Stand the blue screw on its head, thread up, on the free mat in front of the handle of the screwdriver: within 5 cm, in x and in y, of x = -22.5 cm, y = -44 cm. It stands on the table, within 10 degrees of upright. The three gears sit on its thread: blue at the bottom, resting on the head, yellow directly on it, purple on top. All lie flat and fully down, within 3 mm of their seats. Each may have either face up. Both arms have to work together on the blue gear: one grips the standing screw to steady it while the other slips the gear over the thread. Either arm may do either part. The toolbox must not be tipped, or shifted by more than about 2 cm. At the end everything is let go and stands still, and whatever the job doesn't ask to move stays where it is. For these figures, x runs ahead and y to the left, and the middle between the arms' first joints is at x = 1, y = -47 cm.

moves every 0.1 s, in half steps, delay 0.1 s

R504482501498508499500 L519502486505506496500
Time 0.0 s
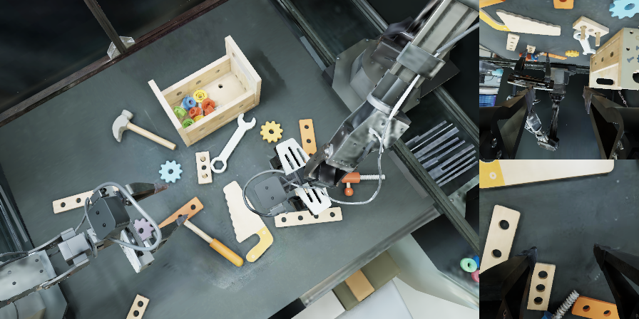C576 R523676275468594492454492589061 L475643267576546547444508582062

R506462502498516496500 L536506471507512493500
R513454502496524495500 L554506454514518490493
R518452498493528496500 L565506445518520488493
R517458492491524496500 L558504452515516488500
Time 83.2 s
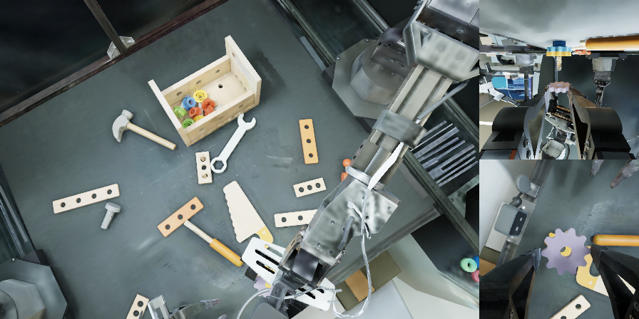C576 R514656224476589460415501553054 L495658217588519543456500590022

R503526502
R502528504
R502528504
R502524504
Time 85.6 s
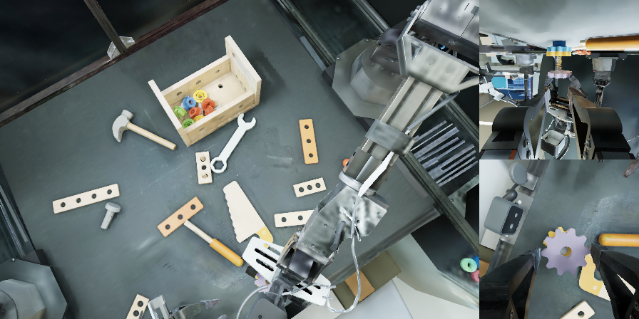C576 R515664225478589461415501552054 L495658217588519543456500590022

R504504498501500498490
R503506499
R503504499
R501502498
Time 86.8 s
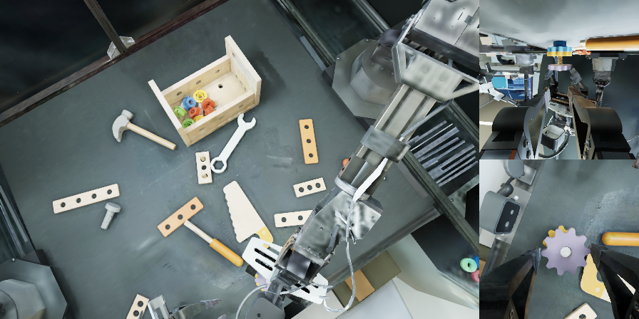C576 R515668225479591463415501552054 L495658217588519543456500590022

R501508496
R502510497501500498490
R501508498
R502506497
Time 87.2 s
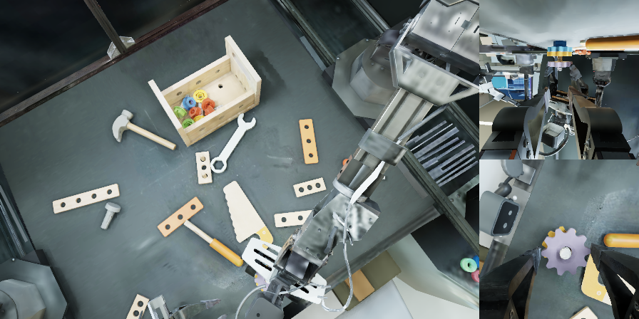C576 R515670225479591464415501552054 L495658217588519543456500590022

R501506496
R501508496
R501506496
R501504496
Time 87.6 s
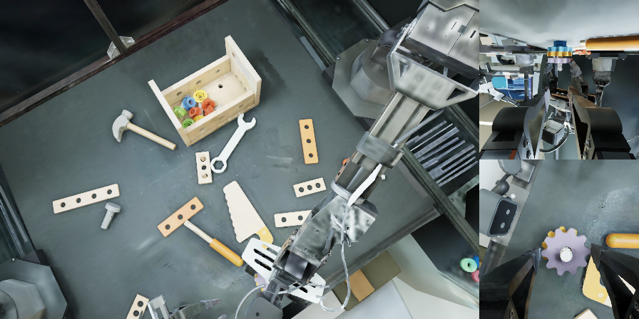C576 R515671225479591464415501552054 L495658217588519543456500590022

R501504498
R501504498
R501506498
R501504498501500498490
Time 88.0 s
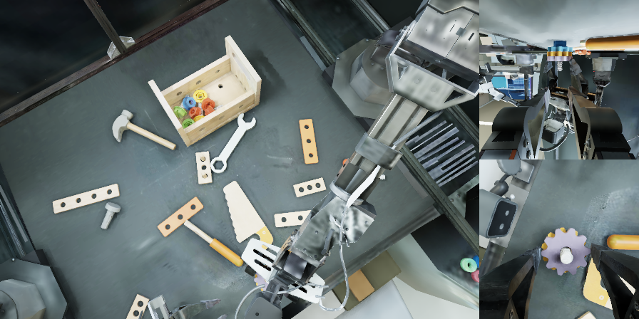C576 R515672224479591464415502552054 L495658217588519543456500590022

R503504499
R500500500500500500490
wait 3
R503500499500500500514
R502500501500500500508
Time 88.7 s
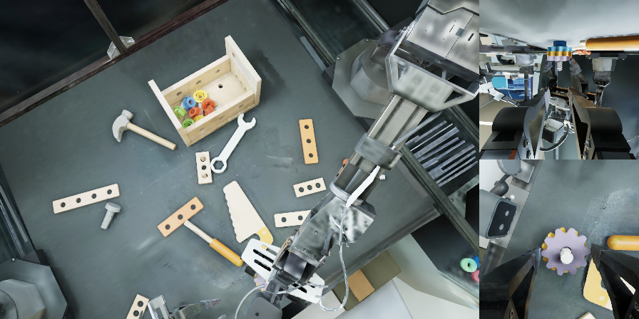C576 R515672224479591463415502552054 L495658217588519543456500590022

R500500500500500500506
hold
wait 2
R500478500
R500458500
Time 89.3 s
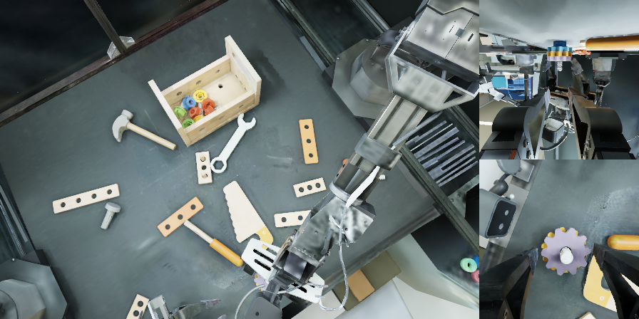C576 R515673225480591464415502552060 L495658217588519543456500590022

R502424504
R502390504
R511374517493500503500
R520376532493500503500
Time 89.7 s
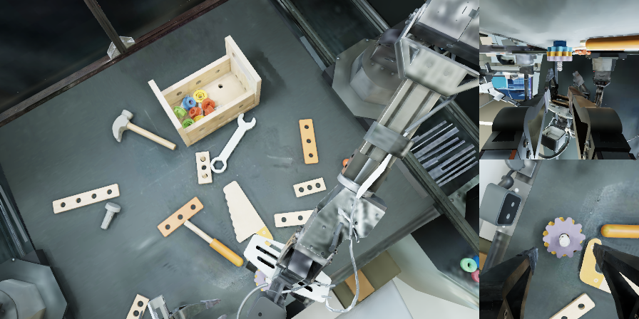C576 R517663227481592466415502552060 L495658217588519543456500590022

R515414524
R508458513
R502486504
R502490501
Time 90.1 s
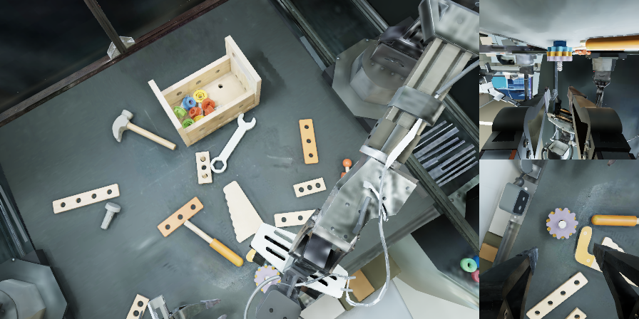C576 R519651231480591464415502552060 L495658217588519543456500590022

R500490500
R500492500
hold
hold
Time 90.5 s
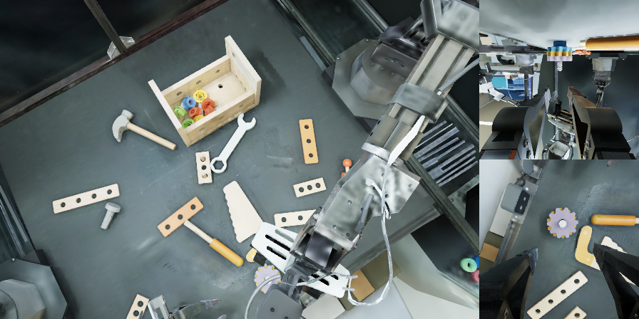C576 R519650231480591463415502552060 L495658217588519543456500590022

hold
hold
hold
hold
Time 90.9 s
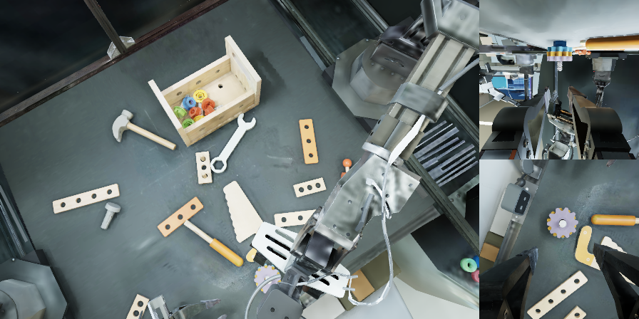C576 R519650231480591463415502552060 L495658217588519543456500590022

hold
hold
hold
hold
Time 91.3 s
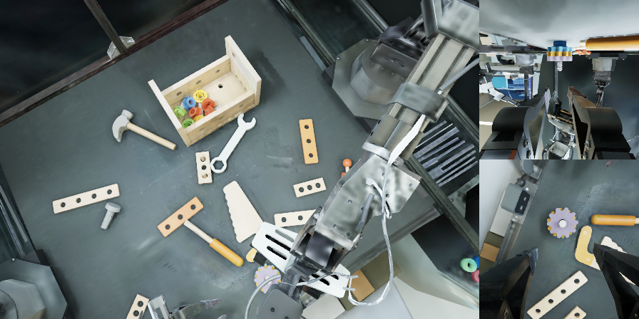C576 R519650231480591463415502552060 L495658217588519543456500590022

hold
hold
hold
hold
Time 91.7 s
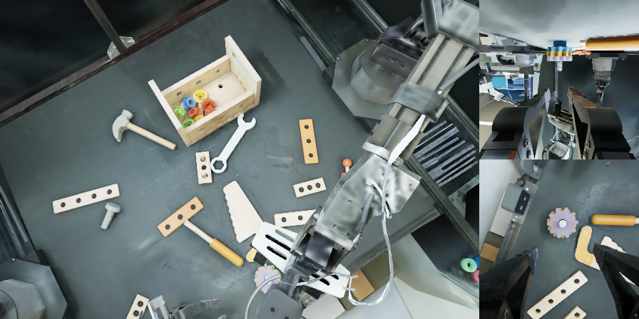C576 R519650231480591463415502552060 L495658217588519543456500590022

done
